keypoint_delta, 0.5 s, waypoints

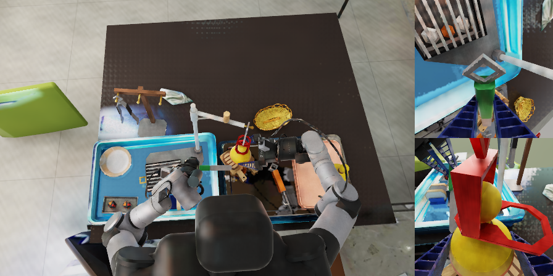R 120 1213 434, -95 31 2, 2 0 100, 84. L -61 1193 367, 5 86 51, 9 -51 85, 22. Camera 1356, -1 92 38, 100 1 0

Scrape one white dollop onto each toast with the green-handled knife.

R500501500500498506500498494 L513526480516522462532494498
